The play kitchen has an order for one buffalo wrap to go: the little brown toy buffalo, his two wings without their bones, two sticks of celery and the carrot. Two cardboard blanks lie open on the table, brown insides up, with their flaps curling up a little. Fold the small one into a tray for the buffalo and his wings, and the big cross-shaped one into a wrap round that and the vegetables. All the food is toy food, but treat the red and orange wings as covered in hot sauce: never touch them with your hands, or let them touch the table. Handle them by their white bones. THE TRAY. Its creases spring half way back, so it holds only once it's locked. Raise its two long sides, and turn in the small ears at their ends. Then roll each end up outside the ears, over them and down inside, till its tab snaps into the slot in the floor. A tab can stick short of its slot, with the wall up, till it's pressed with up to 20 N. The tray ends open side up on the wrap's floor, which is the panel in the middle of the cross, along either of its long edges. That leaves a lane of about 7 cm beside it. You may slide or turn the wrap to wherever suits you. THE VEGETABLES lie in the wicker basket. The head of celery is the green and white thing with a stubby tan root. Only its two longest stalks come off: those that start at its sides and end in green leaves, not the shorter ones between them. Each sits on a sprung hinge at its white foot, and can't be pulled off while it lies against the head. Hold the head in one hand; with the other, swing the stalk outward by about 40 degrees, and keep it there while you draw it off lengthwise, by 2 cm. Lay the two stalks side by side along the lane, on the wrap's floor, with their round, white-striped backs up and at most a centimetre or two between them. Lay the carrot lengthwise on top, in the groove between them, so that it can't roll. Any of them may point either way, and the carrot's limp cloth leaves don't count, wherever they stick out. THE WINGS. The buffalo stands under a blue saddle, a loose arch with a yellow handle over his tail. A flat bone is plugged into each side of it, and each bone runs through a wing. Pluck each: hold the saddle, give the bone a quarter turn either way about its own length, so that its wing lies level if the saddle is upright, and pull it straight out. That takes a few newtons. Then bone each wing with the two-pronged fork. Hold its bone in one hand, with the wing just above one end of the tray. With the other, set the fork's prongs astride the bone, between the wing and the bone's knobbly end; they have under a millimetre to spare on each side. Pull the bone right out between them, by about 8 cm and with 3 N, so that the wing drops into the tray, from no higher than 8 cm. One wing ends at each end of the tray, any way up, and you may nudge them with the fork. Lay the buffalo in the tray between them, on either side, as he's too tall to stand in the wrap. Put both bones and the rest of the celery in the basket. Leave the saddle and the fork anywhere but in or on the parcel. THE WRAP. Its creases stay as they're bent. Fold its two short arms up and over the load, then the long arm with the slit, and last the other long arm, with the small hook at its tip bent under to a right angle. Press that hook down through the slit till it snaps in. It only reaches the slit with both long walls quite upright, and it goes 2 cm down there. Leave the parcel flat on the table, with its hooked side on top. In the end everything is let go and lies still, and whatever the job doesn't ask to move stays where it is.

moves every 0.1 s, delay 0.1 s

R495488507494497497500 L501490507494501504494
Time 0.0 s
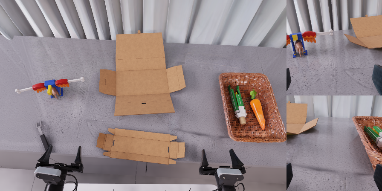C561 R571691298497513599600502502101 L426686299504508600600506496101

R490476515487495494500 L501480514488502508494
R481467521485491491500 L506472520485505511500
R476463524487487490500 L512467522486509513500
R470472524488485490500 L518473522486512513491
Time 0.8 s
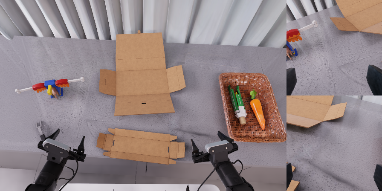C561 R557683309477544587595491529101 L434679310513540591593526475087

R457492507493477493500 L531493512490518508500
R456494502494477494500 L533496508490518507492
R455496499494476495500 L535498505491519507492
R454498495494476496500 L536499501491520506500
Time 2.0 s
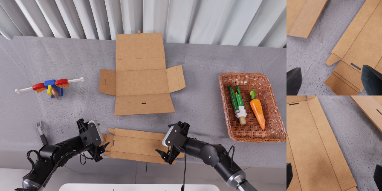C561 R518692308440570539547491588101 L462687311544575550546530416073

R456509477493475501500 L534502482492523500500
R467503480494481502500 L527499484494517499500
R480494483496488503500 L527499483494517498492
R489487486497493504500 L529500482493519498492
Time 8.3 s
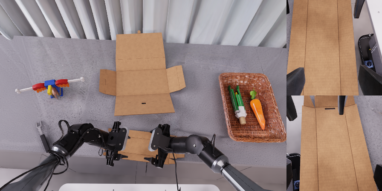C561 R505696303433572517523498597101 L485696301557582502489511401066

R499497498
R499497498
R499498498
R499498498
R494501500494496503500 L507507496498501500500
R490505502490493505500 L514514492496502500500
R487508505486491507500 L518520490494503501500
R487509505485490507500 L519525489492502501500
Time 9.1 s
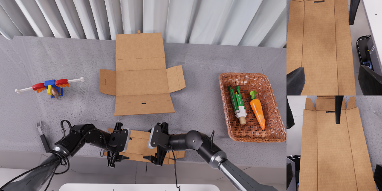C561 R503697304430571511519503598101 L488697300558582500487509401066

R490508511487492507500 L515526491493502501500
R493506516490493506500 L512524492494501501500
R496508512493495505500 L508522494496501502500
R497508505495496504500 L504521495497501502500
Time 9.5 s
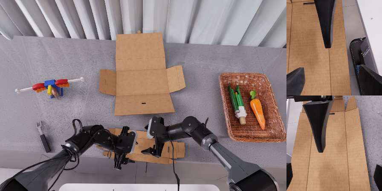C561 R500701311427568499513515598101 L493703297558581493485503401066

R497510497496497503500 L501520496
R497510494497497503500 L500519496
R499509492497498502500 L498518496498501502500
R501511489496498501500 L496518496498502503500
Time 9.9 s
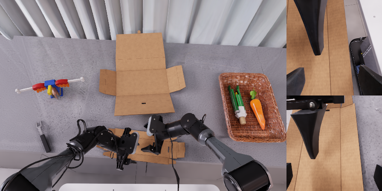C561 R500705313426568498511516598101 L494707298557582493485502401066

R501508489496498501500 L495515495498501503500
R499504486496498502500 L496511497498501503500
R498501484496498502500 L497508499498500502500
R498499484496498502500 L498507500
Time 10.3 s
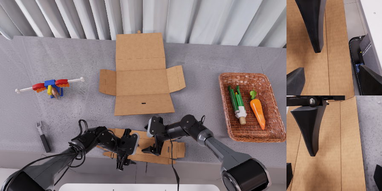C561 R501708312427568497511516598101 L493710297556582492484501401066

R498498483496497502500 L497506502500500502500
R497497481495496503500 L497506505
R497497480495495503500 L497505508502499502500
R497496481495495503500 L497505506
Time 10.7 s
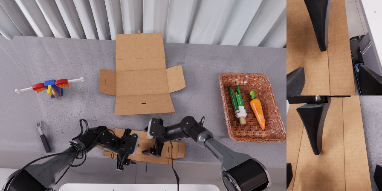C561 R501709311428569497512517598101 L493711298556582492484501401066

R497496483495496503500 L497504504
R497495483495496503500 L497504502
R498495483496496503500 L497504501
R498495484496496503500 L497505501
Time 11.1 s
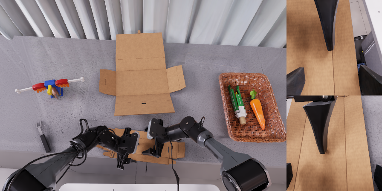C561 R501710311428569496511517598101 L494711299556583493485502401066

R497495484496496503500 L497505501
R497495484496496503500 L497505501
R497495484495496503500 L497504500
R498495485496496503500 L497504500
R498495485496496503500 L497504500
R497495485495496503500 L497504500
R497495485495496503500 L497504500
R498495485495496503500 L497504500
R498495485496497503500 L498503500
R497495485496497503500 L499502500
R498495485496497503500 L499502500
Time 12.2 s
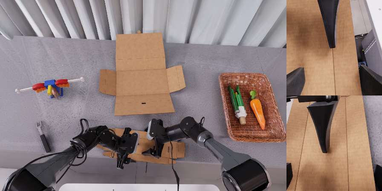C561 R501710310428569496511517598101 L493711299555583493484503401066

R498495486496497503500 L499502500
R498495486496497503500
R498495486496496503500
R498495486496496503500
R498495486496497503500
R497495486496496503500
R497495486496496503500
R498495486496497503500
R498495486496497503500
R498495486496497503500
R496488481496496504500
R494481477495495505500
R494479477495496504500
R494480475495496503500
R494485473496495502500
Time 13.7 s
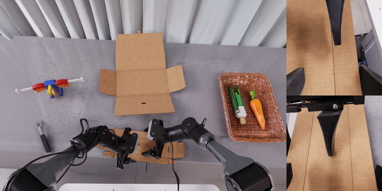C561 R500706309426567496512518598101 L493711299555583493484503401066

R495489471496494502500
R495498470496494502500
R496506470495494502500
R497509474495495501500 L502492504504498498494
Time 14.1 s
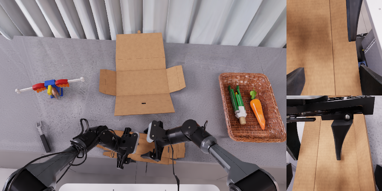C561 R500703306426567497511517598101 L493711299555583493484502401066

R498511477494495500500 L503485508508497496494
R499510477493495499500 L504483508508497496500
R499508479494495499500 L504480510511497496491
R499506481494495500500 L504477511513498496491
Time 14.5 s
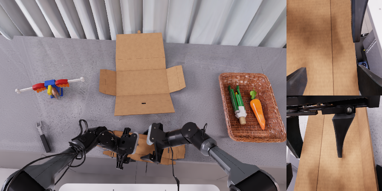C561 R500704305426567498512516598101 L493710299556583495485505401059

R498505480494494500500 L504480510511497496495
R498505480494494500500 L504480511510497496487
R498505480494494500500 L504481512509497496487
R498505480494494500500 L505481513509497496493
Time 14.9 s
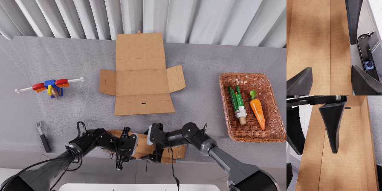C561 R500705305426567498512516598101 L493708300556583500484511402044

R498504480493494500500 L505483512506498497500
R498504480493494500500 L506486511504498497500
R498504481494495500500 L506489511503498497500
R498504482494495500500 L506493511502498497500
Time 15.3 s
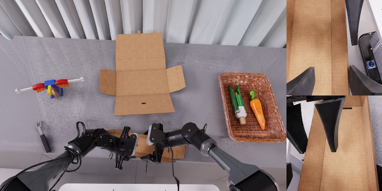C561 R500705304426567498512516598101 L493707300556583501484512402041

R498504482494495500500 L505495511502498497500
R498504482494495500500 L505493511503498497500
R498504483494495500500 L505492511503498497500
R498504483494495500500 L505491512504497497500
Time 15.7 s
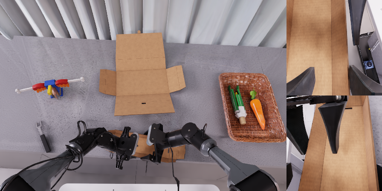C561 R500705304426567497512517598101 L493707300556583499483510402041

R499504484495495500500 L505491511504497496500
R499504484495495500500 L505491511504497496500
R498503484495495500500 L505491512504498497500
R499504484495495500500 L505491512504497497500
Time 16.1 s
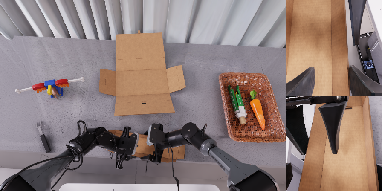C561 R500705304426567497512517598101 L493707300556583499483510402041

R499504484495495500500 L505491511504497497500
R498504484495495500500 L505491511505497497500
R499504484495495500500 L505491511505497497500
R499504484495495500500 L505491512505497497500
R499504484495495500500 L505491511505497497500
R499504484495495500500 L505491512505497497500
R499504484495495500500 L505491512505497497500
R499503484495495500500 L505491511505497497500
R499503484495495500500 L505491511505497497500
R499504484495495500500 L505491512505497496500
R499503485495496500500 L505487514505497496500
R499503485495495500500 L505483517506496496500
R499504485495495500500 L505483516506496496500
R499503485495496500500 L505483516506496496500
R499503486495496500500 L505483514506496496500
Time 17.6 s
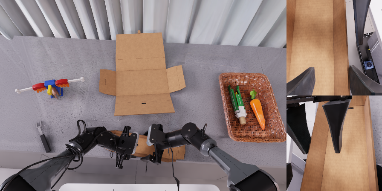C561 R500705303426567496511517598101 L493707300556583499483510402041

R499503486495496500500 L504483514506496496500
R499503487496496500500 L504484513506496497500
R499503487496496500500 L504484513506497497500
R499503487496496500500 L504487513506497496500
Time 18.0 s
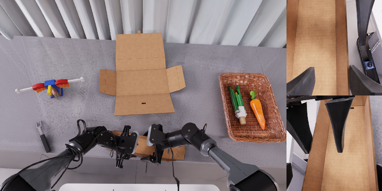C561 R500705303426567496510518598101 L493706301556583499484510402041

R499503488496497500500 L504490512505497496500
R499503488496497500500 L504490512505497496500
R499503489496497500500 L504490512505496496500
R499503490496498500500 L504490511505496497500
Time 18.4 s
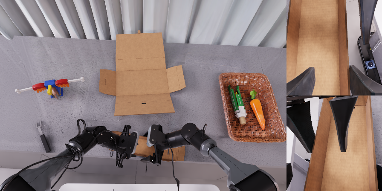C561 R499705302426567494509518598101 L493706301556583500483511402041

R499502493497498500500 L504490511505496497500
R500502494 L504490511504496497500
R499502493 L504490511504496497500
R499502493 L504490511505496497500
R499502494 L504490511505496497500
R500502494 L504490511505496497500
R500502494 L504490511505496496500
R499502494 L504490511505497497500
R499502494 L504490511505497497500
R500502494 L504490511505496497500
R499502494 L504490511505496497500
R499502494 L504490511505497497500
R499502494 L504490511505497497500
R499502494 L504490511505497497500
R500502494 L504490511505497497500
R500502494 L504490511505497497500
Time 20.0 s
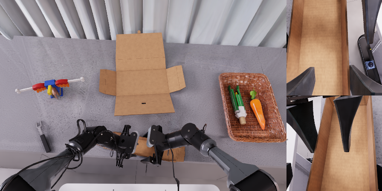C561 R499705302426567494509519598101 L493706301556583500484511402041

R499502494 L504491510504497497500
R499502494 L503492508503497497500
R500502494 L503492506503498497500
R500502494 L503492506503498497500
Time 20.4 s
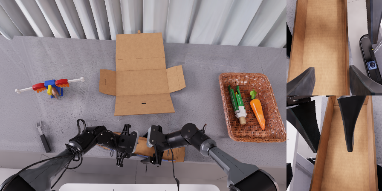C561 R499705301426567493508519598101 L493706302556583501484512402041

R498502497503499498491 L503493504502499498500
R496501499508500496491 L503494502
R496503500513500494486 L503494502
R497504501515499493490 L503494502
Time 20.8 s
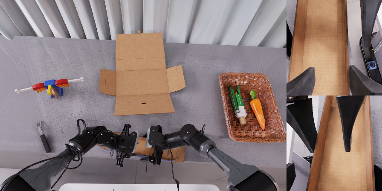C561 R499706302428569497510514599092 L493706302556583501484512402041

R500504507512500494479 L503495497499500498500
R502503513508501496483 L503496491496502499500
R502502511504502498491 L492486494497501500500
R502501509503501499500 L480477497
